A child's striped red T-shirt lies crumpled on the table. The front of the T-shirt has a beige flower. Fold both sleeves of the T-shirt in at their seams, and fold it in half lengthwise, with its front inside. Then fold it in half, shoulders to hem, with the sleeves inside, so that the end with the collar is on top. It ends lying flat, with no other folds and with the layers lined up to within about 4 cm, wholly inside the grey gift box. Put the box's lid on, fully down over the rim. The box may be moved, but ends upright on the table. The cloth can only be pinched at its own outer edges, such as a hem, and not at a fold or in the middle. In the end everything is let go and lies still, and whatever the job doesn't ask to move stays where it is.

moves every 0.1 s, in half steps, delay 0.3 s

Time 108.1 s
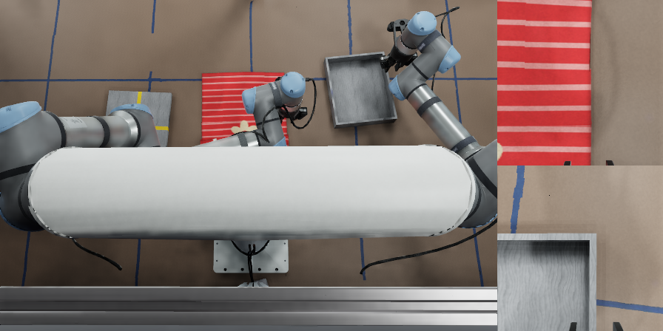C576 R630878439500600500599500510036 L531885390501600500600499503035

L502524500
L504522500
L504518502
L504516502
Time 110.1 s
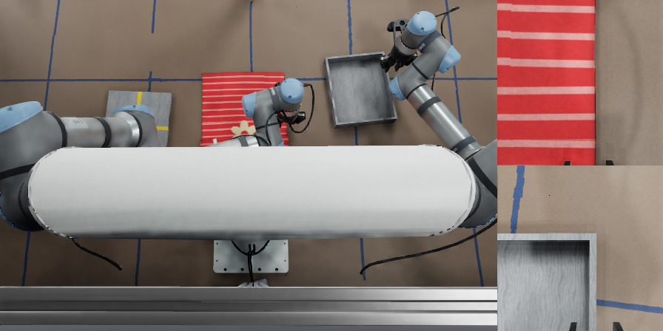C576 R630878439500600500599500510036 L530896390500600500600500503035

L504502502
L502502502500500502464
L502500500500500502464
L502500500500500502464
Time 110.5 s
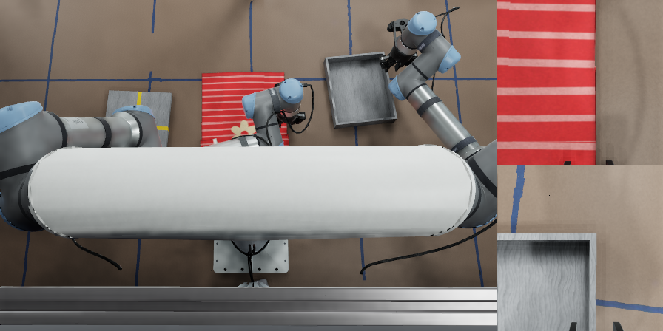C576 R630878439500600500599500510036 L530897390500600500600500503035

hold
L500500500500500500478
L500500500500500500488
L500500500500500500488
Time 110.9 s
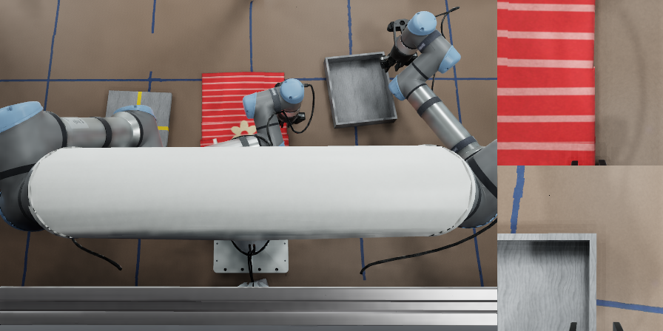C576 R630878439500600500599500510036 L531897390500600500600500503017

L500500500500500500488
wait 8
L496486500
L490472501
L476434499
L462402500
L448370503
L438348501
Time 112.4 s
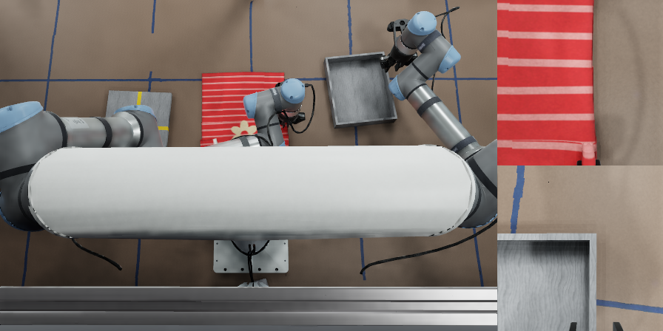C576 R630878439500600500599500510036 L531895390500600500600500503011

L420344500
L404344499
L420384500
L404394499
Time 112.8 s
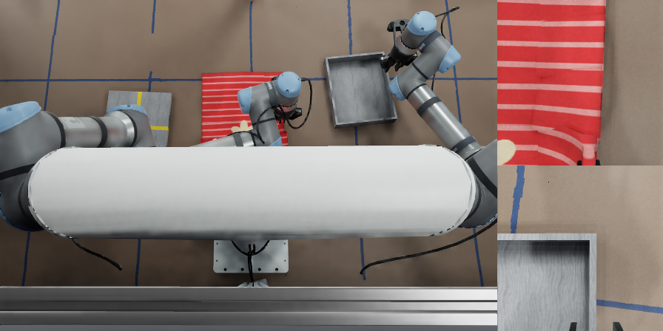C576 R630878439500600500599500510036 L525879390500600500600500503011

L390400498
L372398499
L356396497
L374418498502500496490
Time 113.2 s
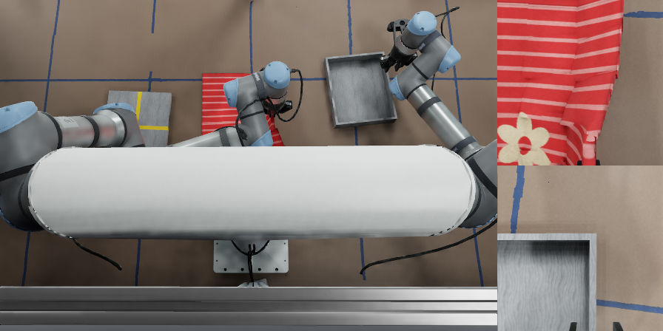C576 R630878439500600500599500510036 L515865390500600500600500503011

L396440497502500494490
L418462498502500492490
L434476499501500490490
L442484499499500490490
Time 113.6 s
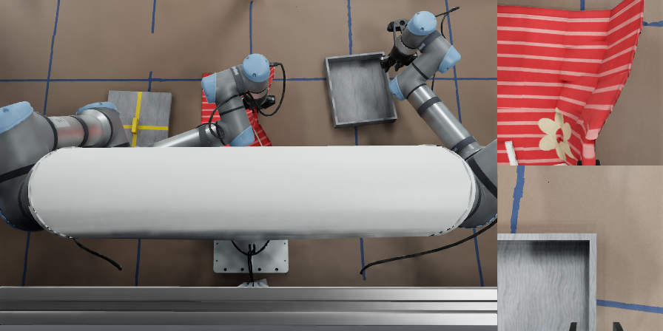C576 R630878439500600500599500510036 L500854389500600500600500503011

L448488501499500488490
L458492500500500492490
L460498500501500490490
L460504500501500488490
